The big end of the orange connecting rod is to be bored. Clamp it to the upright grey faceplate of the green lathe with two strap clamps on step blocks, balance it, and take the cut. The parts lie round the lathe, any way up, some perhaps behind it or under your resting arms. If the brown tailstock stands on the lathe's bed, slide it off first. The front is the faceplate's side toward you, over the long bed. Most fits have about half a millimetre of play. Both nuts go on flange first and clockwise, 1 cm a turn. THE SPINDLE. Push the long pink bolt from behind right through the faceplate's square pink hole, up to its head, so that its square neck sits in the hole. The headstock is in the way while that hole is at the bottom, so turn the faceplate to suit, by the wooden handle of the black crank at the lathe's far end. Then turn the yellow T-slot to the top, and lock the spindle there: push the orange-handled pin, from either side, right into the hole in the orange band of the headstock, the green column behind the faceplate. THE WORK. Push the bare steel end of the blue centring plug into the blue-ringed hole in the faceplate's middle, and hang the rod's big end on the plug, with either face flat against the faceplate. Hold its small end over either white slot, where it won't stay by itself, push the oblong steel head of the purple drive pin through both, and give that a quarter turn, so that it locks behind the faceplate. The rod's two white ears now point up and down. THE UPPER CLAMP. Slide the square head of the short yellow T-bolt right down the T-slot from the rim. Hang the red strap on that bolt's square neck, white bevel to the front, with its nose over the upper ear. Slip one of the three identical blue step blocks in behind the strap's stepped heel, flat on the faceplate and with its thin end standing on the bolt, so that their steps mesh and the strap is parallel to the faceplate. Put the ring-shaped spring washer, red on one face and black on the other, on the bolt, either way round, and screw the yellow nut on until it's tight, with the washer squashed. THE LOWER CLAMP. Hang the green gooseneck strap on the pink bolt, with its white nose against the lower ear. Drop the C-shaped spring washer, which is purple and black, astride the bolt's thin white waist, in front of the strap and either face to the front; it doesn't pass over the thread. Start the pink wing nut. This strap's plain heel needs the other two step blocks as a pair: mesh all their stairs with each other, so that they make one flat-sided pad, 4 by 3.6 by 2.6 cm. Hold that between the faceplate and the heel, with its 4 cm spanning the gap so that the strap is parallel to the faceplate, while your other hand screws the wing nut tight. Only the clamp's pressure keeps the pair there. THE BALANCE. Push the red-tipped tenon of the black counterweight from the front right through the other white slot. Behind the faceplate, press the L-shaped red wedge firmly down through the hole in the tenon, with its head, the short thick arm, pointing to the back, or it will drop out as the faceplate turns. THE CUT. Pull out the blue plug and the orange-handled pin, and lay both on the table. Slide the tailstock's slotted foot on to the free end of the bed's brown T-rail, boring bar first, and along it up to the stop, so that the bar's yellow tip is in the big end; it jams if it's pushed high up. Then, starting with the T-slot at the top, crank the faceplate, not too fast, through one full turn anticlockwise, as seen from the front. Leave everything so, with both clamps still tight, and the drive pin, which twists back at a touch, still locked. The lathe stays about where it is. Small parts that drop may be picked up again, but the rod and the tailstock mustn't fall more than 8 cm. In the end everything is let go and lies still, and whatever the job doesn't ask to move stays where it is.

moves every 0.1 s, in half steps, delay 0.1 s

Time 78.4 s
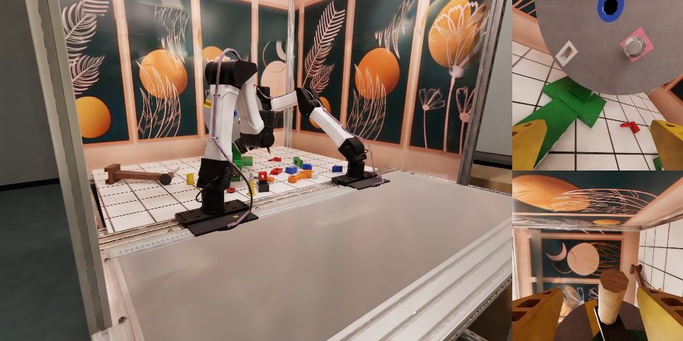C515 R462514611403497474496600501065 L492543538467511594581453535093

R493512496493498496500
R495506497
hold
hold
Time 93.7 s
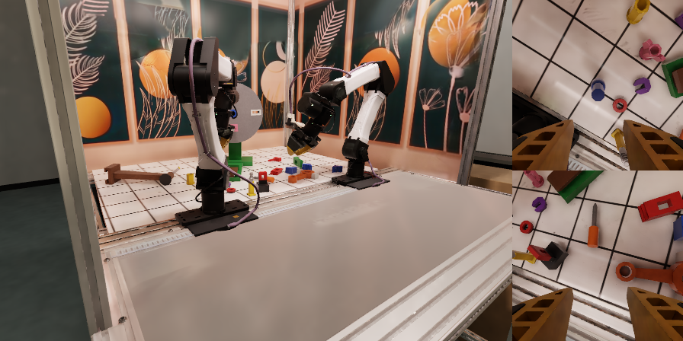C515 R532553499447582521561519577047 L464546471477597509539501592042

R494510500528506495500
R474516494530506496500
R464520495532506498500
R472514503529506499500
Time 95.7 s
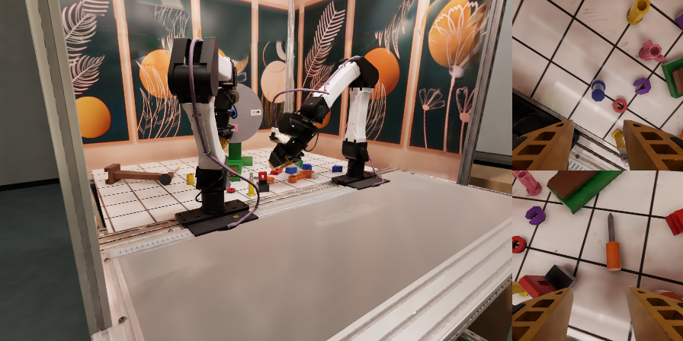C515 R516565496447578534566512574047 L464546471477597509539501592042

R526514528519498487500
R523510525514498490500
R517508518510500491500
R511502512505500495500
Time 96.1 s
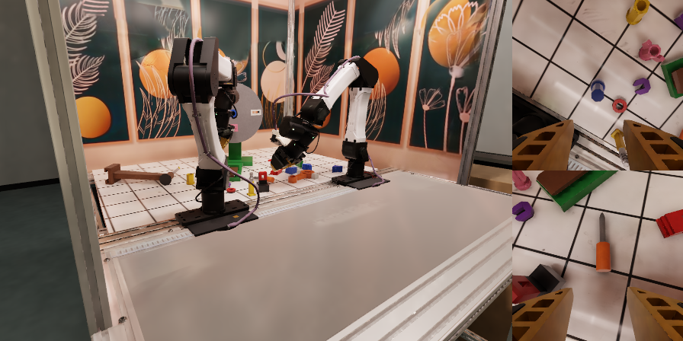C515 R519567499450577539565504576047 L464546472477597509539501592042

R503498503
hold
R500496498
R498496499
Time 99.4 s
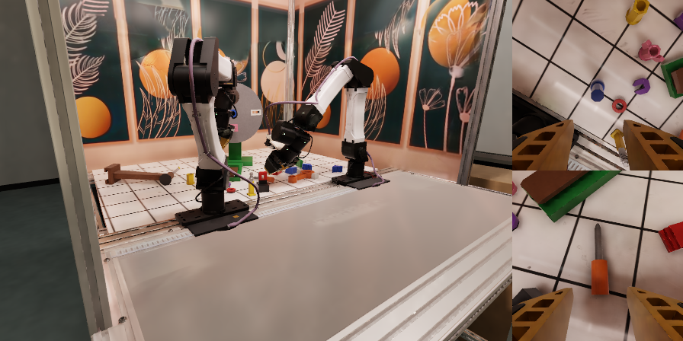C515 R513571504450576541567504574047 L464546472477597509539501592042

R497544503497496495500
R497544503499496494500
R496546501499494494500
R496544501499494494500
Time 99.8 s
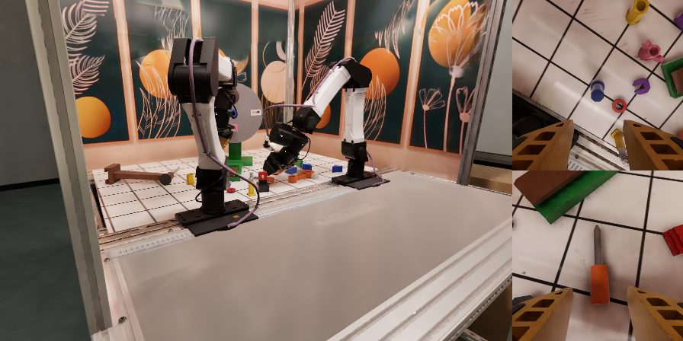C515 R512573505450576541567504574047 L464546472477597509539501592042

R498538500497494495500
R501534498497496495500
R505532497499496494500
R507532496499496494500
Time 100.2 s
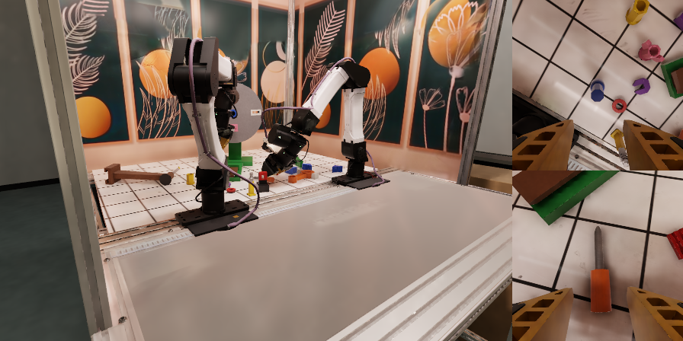C515 R510575506450576541567504574047 L464546472477597509539501592042

R507532496499496494500
R507530494499496494500
R505526497499496494500
R503516495
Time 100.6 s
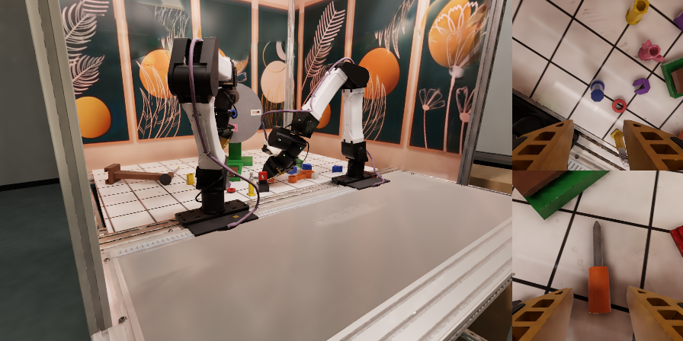C515 R511577506451577541566503575047 L464546472477597509539501592042

R499506496
hold
hold
hold
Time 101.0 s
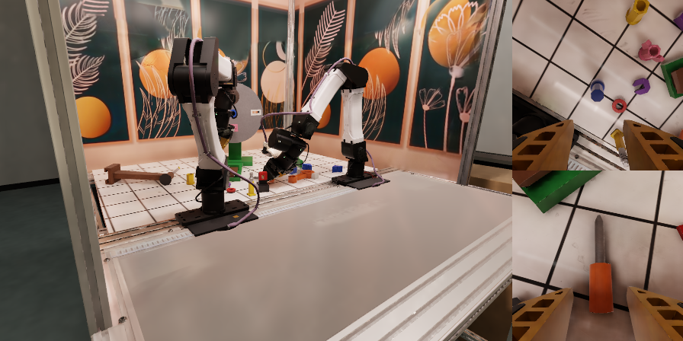C515 R511578505451578539566503575047 L464546472477597509539501592042

hold
hold
R502500501500500500463
R502500501500500500463
R502500501500500500479
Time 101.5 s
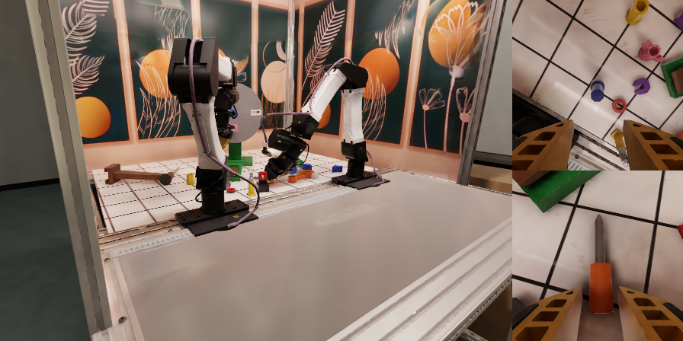C515 R511579505451578539565503576025 L464546472477597509539501592042

R500500502500500500491
R500500502500500500491
R500500502500500500491
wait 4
R502486501
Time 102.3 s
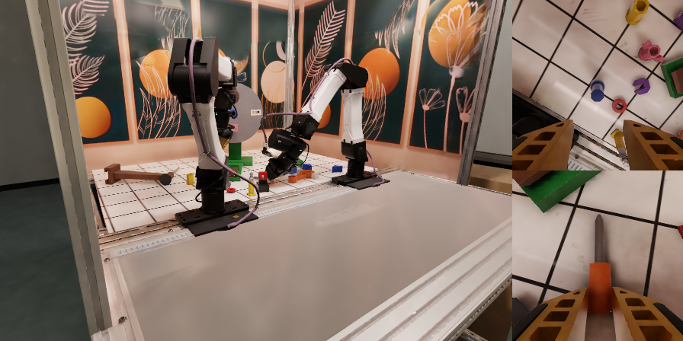C515 R511579505451578539565503576019 L464546472477597509539501592042

R502472501
R503460503
R499446504
R499418519497500503490
R498396532495498503490
R505378561491496506490
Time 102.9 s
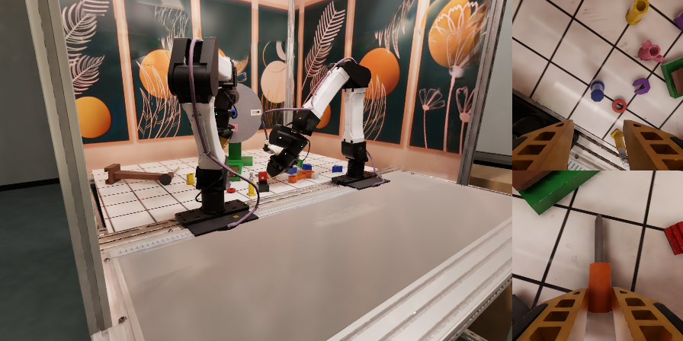C515 R513575508453579539566502575019 L464546472477597509539501592042

R516374580491490504490
R527398582492486502490
R533422572496482499490
R535444557497478497490
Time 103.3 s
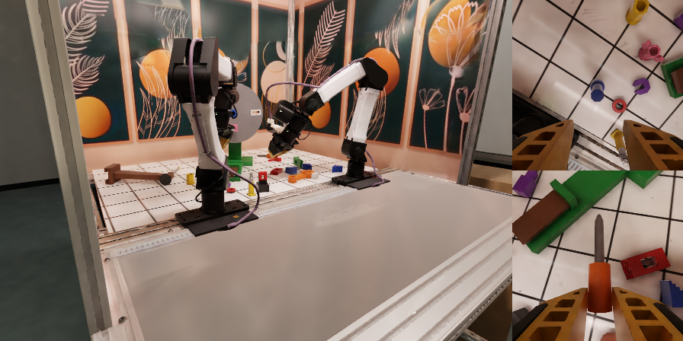C515 R515558522450579536567509574019 L464546472477597509539501592042

R527466534499480494490
R530472538499478496490
R530472544499478496490
R534466561500480500490
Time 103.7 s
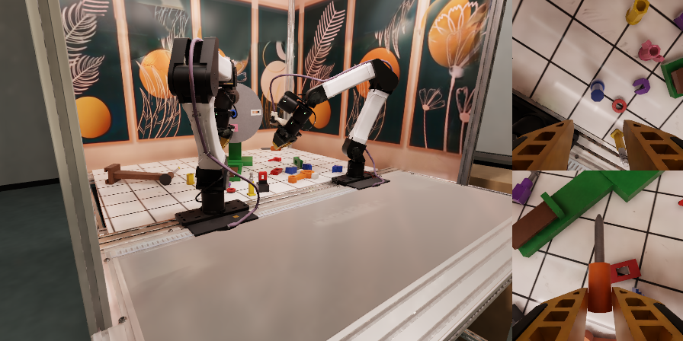C515 R520553532450580532563509577019 L464546472477597509539501592042

R523466542500480502490
R516466537500476502490
R513468542500472502490
R515462560500472502490
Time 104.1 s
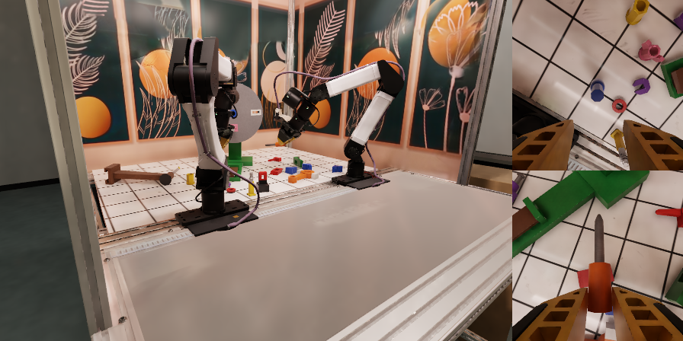C515 R527551544451582528560508580019 L464546472477597509539501592042

R506458546503474505490
R490442542504468509490
R479430547505464511490
R478424566505464513490
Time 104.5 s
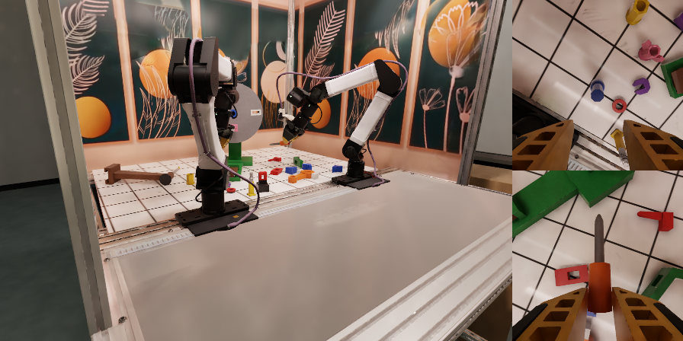C515 R531550553451584525555507583019 L464546472477597509539501592042

R477436547505468511490
R468424554505458513490
R461410566505448513490
R449388590509442518490
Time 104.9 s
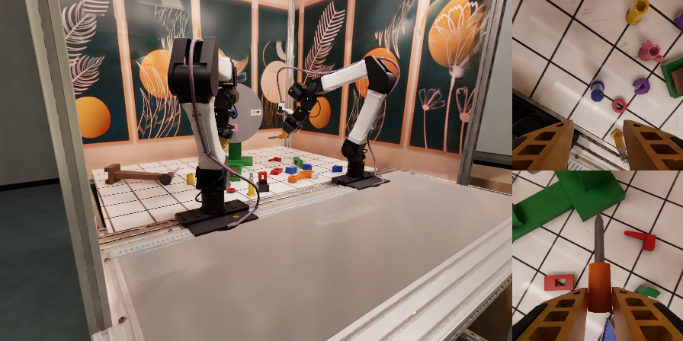C515 R530544564448583520545507589019 L464546472477597509539501592042

R442380589512436524490
R432388567513430526490
R427396554511430526490
R426420525505442521490
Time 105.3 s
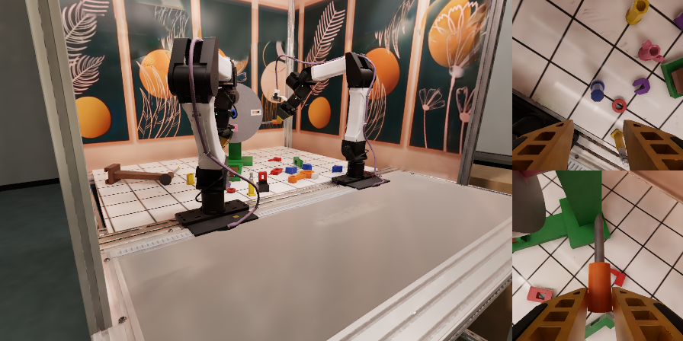C515 R523530584438578511523504597019 L464546472477597509539501592042

R434442498503456518490
R445458479500468515490
R453462477497476513490
R449464478497482513490
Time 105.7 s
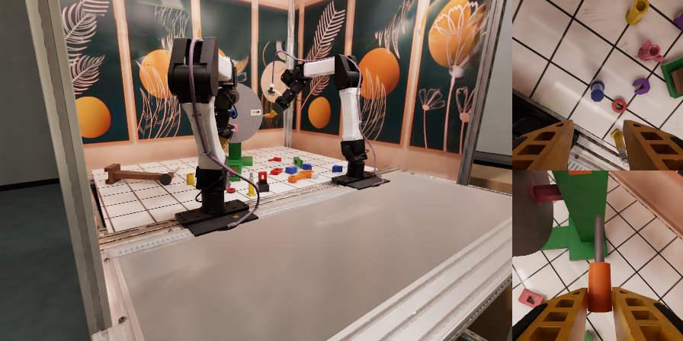C515 R516525590433575503506502600019 L464546472477597509539501592042

R451468477497484511490
R454470475497488511490
R457470478499490511490
R458468480499492511490
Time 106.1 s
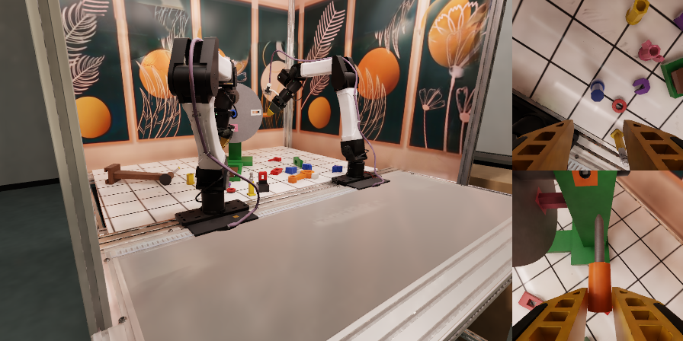C515 R512524589433574500502502600019 L464546472477597509539501592042

R457468484499492511490
R458468488499494511490
R464470489499496511490
R470470489496496509490
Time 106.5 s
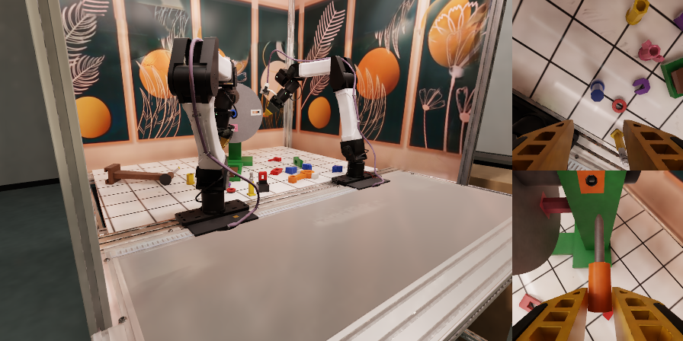C515 R510524588433574499500502600019 L464546472477597509539501592042

R473468490498496509490
R475468490499496511490
R478472485498496509490
R478474485496496509490
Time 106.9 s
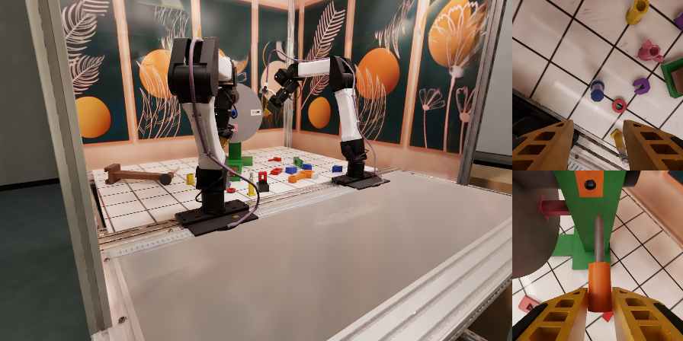C515 R509524589432574499500502600019 L464546472477597509539501592042

R480474487498496509490
R485478489498496507490
R492490494
R497498497
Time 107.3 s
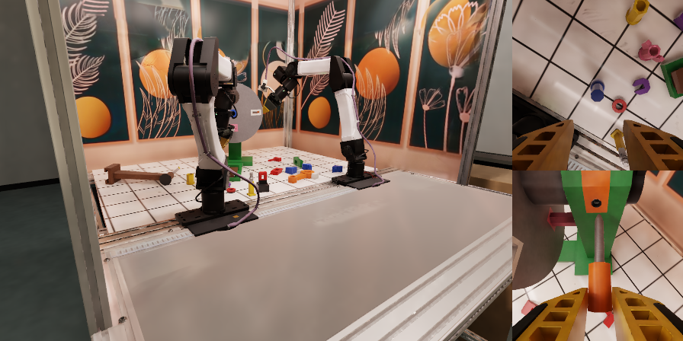C515 R506520588430571498499502600019 L464546472477597509539501592042

R500506498
R501506498
R501504498
hold
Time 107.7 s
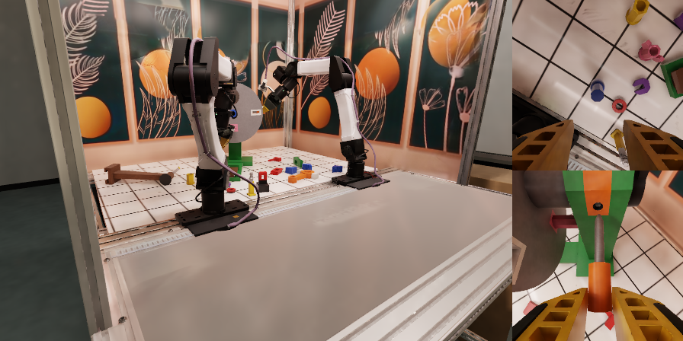C515 R506520587430571497498503600019 L464546472477597509539501592042

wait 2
R496502499
R491502496500502498490
R485502498
R482502501
R485500508
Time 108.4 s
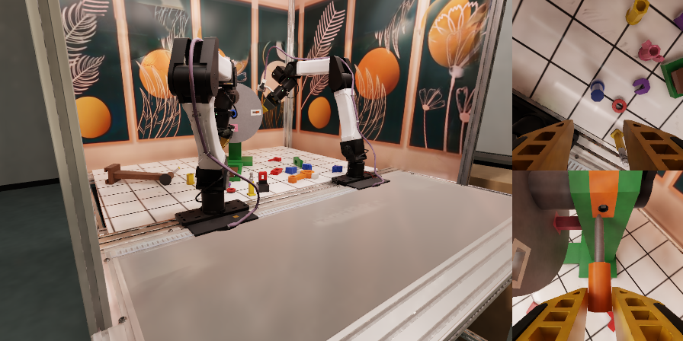C515 R504520586430571495498504600019 L464546472477597509539501592042

R488498511
R488496511504504499490
R488496511506504499490
R488498511506504499490
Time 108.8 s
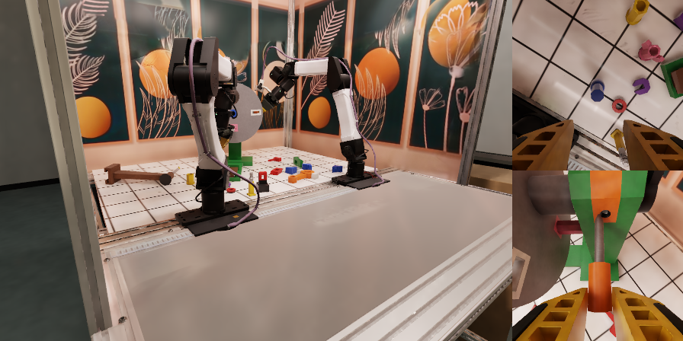C515 R502521585430571494497506600019 L464546472477597509539501592042

R490498511506504499490
R491498513506504500490
R491498513508504500490
R491498513508502500490
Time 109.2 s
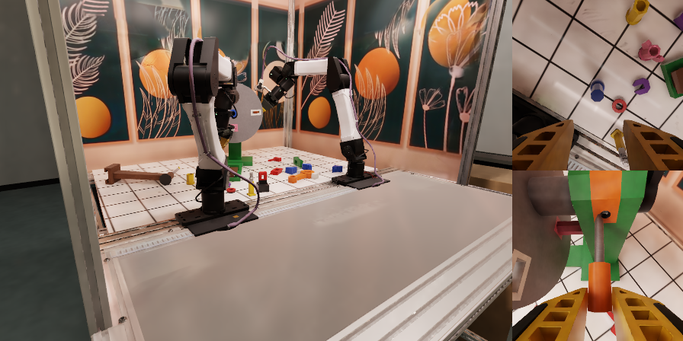C515 R502521585430571494498506600019 L464546472477597509539501592042

R491498513508502500490
R491498513506502500490
R491498513506502500490
R493498512505502503490
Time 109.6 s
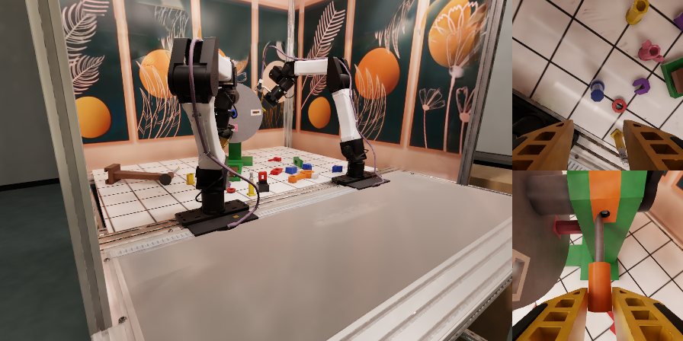C515 R502521585431572495499506600019 L464546472477597509539501592042

R492498510
R497496503
R506498500
R508500500
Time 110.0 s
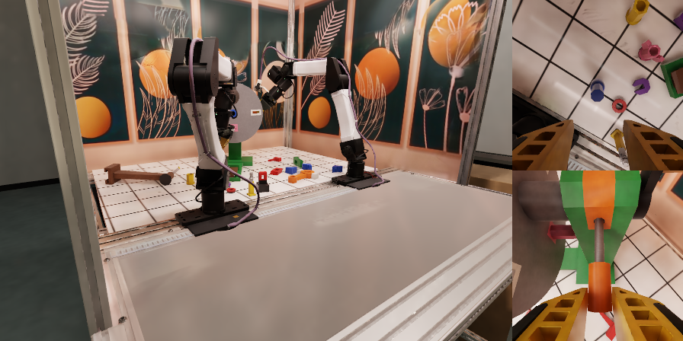C515 R500521587430571497499503600019 L464546472477597509539501592042

R508500500
R508500498
R508500498
R508500498
R505500497
R505500497
R505498497
R505498497
R505498497
R505498497
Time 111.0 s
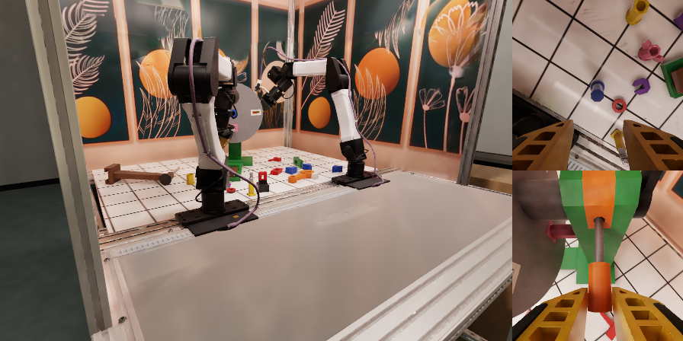C515 R500521587430571497499503600019 L464546472477597509539501592042

R505498497
R505498495
R503498495
R503496497
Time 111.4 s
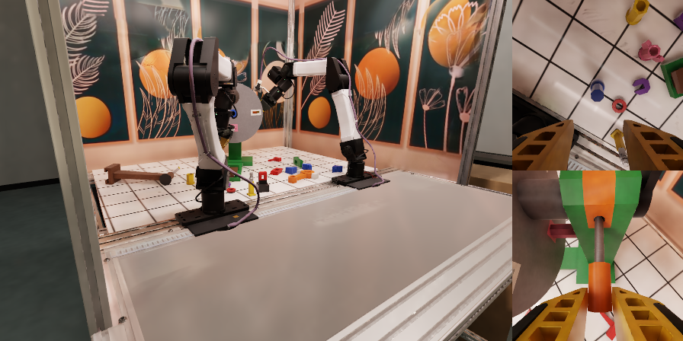C515 R500521587430571497499503600019 L464546472477597509539501592042

R501496498
R499496496
R495496495500498500509
R489494497
R483492496500498502500
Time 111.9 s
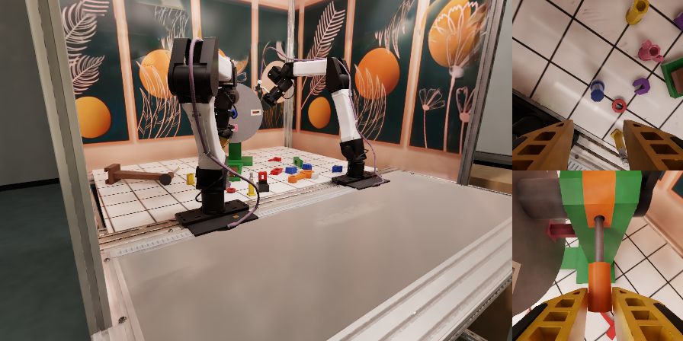C515 R500521587430571497499503600020 L464546472477597509539501592042

R476492496
R473490499501498504500
R468488498
R464488497503496505500
R465490499503496505500
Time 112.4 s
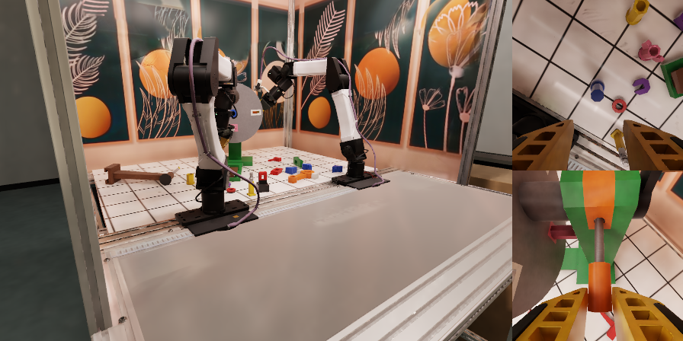C515 R500520587430571497500503600020 L464546472477597509539501592042

R458490498503494505500
R452490498503494505500
R448490499504494507500
R448494497504494507500
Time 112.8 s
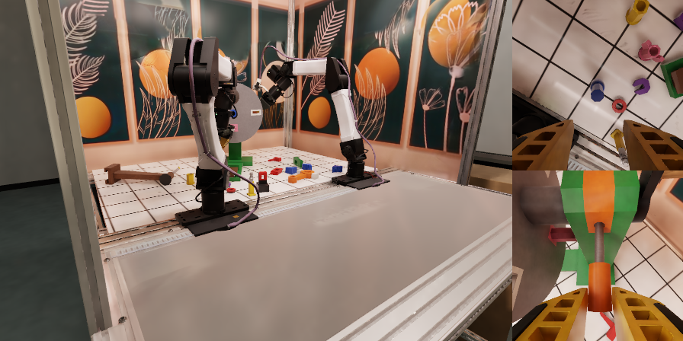C515 R499520587430571498500503600020 L464546472477597509539501592042

R444496498504494507500
R441496496504494507500
R437496497504494507500
R435496498504492507500
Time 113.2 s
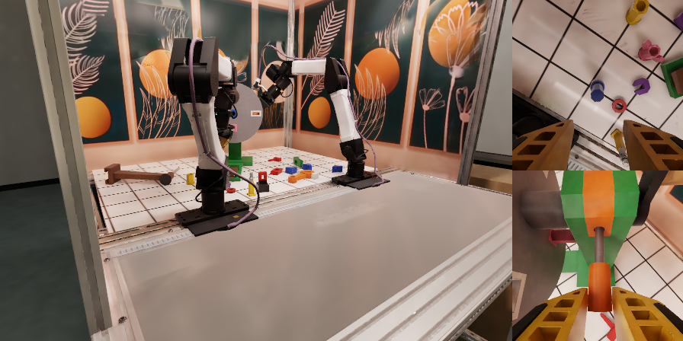C515 R498519587430571498500503600020 L464546472477597509539501592042

R432496499504492509500
R427498498505492511500
R423498499507492513500
R417496499507492513500
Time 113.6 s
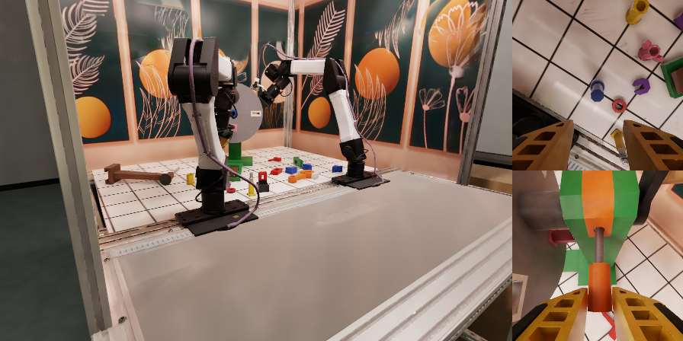C515 R498519587431573497501505600020 L464546472477597509539501592042

R500500500500500500500
hold
R495500497
R493500496
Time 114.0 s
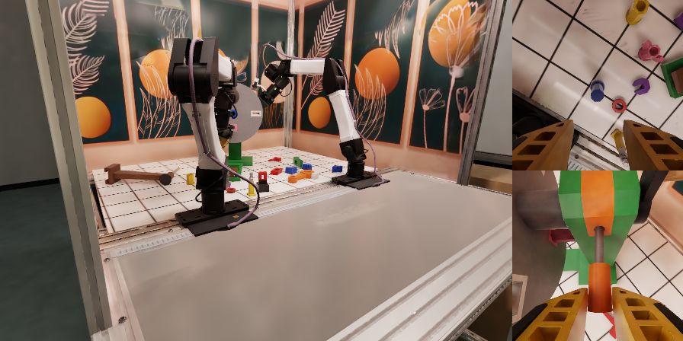C515 R498519586432573497502505600020 L464546472477597509539501592042

R493500496
R486498493501494506500
R480496493504492509500
R475492492505490513500
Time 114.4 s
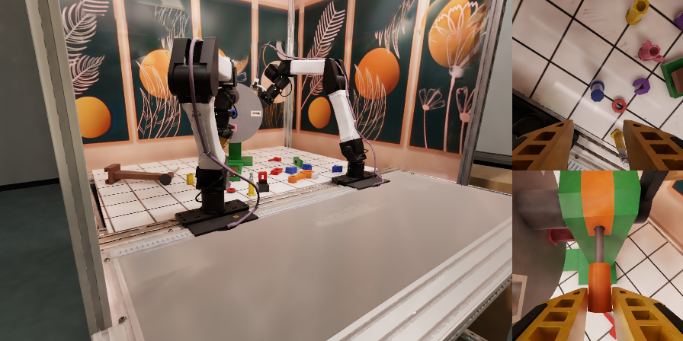C515 R498520586432573497502505600020 L464546472477597509539501592042

R471490493508488515500
R467486492509484518500
R471484491508486516500
R469484491507488513500
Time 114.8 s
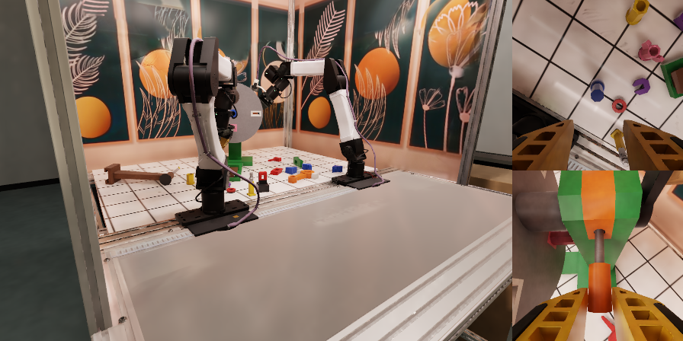C515 R496520587429571497500504600020 L464546472477597509539501592042

R466482490507490511500
R465482491507490511500
R458480490507490511500
R454482489506490509500
R450482490506490509500
R444482490506490509500
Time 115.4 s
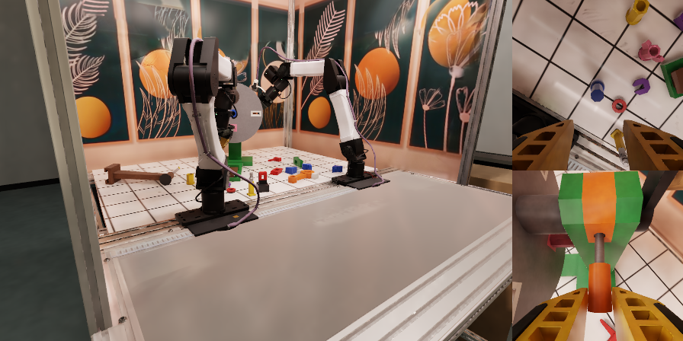C515 R495520587429570497499503600020 L464546472477597509539501592042

R442484490505490511500
R435484490505490511500
R429482489505490513500
R425482490505490513500
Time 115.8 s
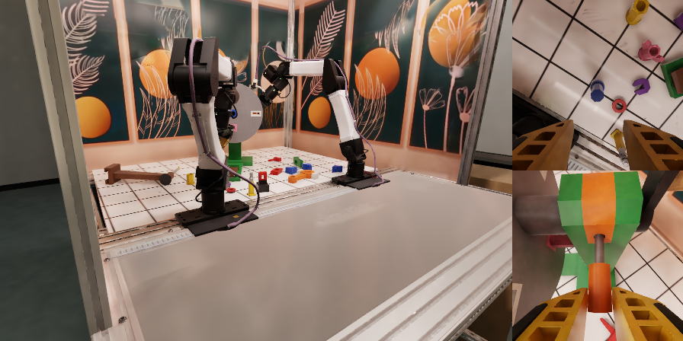C515 R495520587430571497500504600020 L464546472477597509539501592042

R421482489508488515500
R415482491508488516500
R409482490509488518500
R404482489509488520500
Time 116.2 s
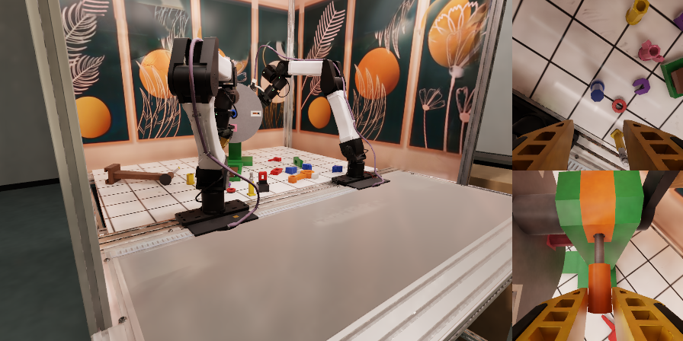C515 R495520587432573497500505600020 L464546472477597509539501592042

R402480490509488520500
R419482490507490519500
R439484489504490515500
R451484488502490514500
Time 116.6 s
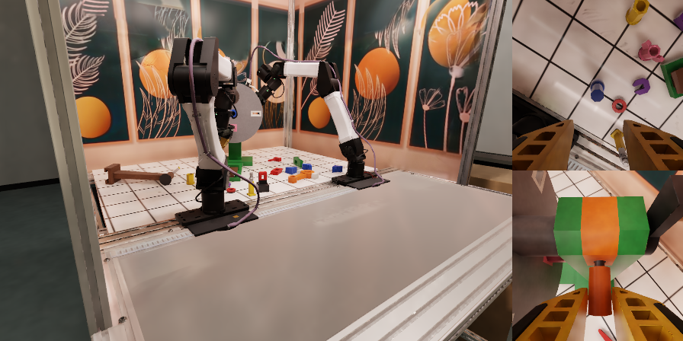C515 R488520587430571498499502600020 L464546472477597509539501592042

R453484487502490514500
R453484487503490514500
R454486489503490514500
R456484489503492512500
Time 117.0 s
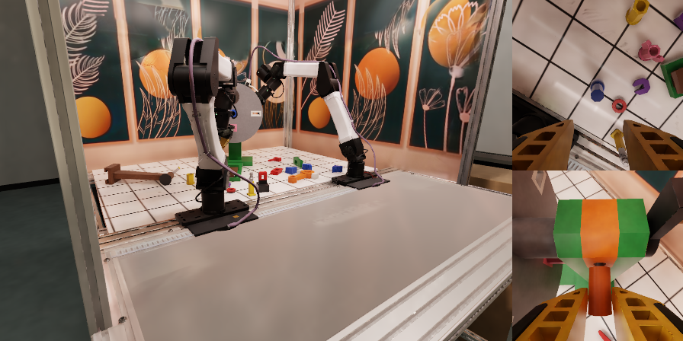C515 R487520587429571498499502600020 L464546472477597509539501592042

R468486490502492510500
R468486490503492512500
R468486490503492512500
R468486490503492512500
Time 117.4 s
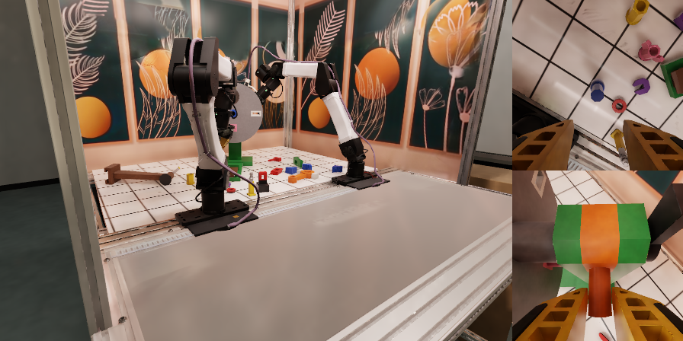C515 R486520587430571497499502600020 L464546472477597509539501592042

R468486490503492512500 L498506500
R468486490503492512500 L496512501
R468486490503492512500 L494518501
R468486490503492512500 L495522503
R468486490505492511500 L495526503
R468486490505492511500 L493526506
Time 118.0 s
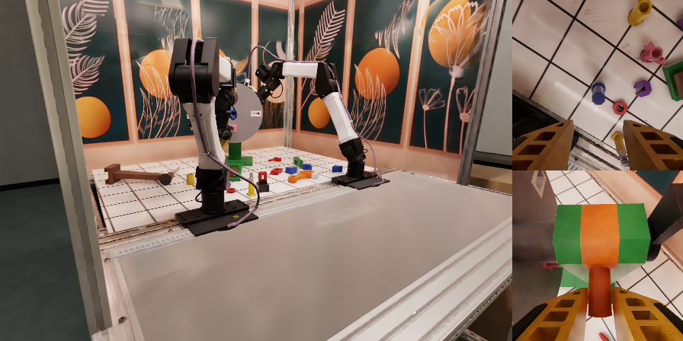C515 R486520587430571497499503600020 L463547472477597509538501592042

R468486490505492511500 L493528506500504500500
R468486490505492511500 L493528506
R468486490505492511500 L495528505
R468486490505492511500 L495528505
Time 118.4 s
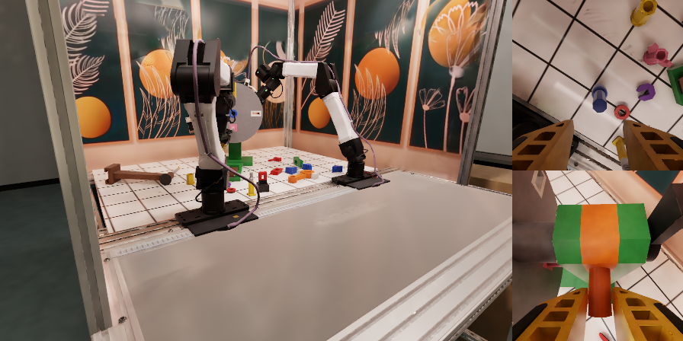C515 R486520587430571497499503600020 L462550472476597508538501592042

R468486490505492511500 L495526505
R468486490505492511500 L495526505502506500500
R468486490505492511500 L496526507
R468486490505492511500 L498526507
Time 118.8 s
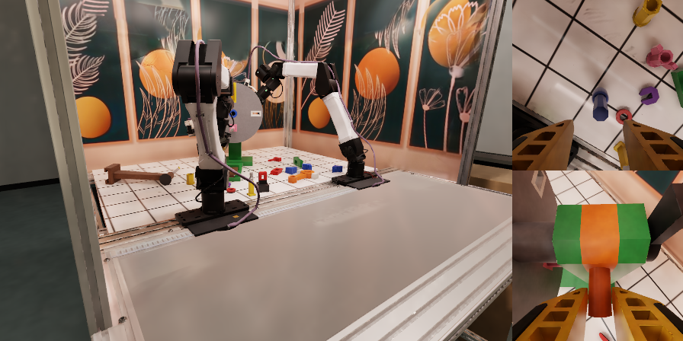C515 R486520587430571497499503600020 L461553472476597508539502592042

R468486490503492512500 L498526507
R468486490503492512500 L498526507
R468486490505492511500 L497526505
R468486490505492511500 L497526505
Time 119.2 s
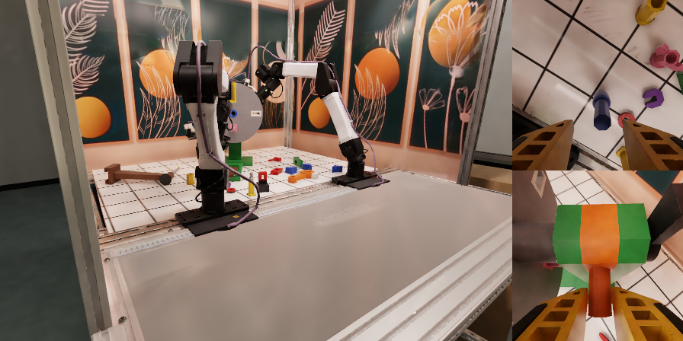C515 R486520587430571497499503600020 L460555472476597508540502592042

R468486490505492511500 L499528504
R469486491505492511500 L499528504
R468486490505492511500 L500528506
R468486490505492511500 L500522506
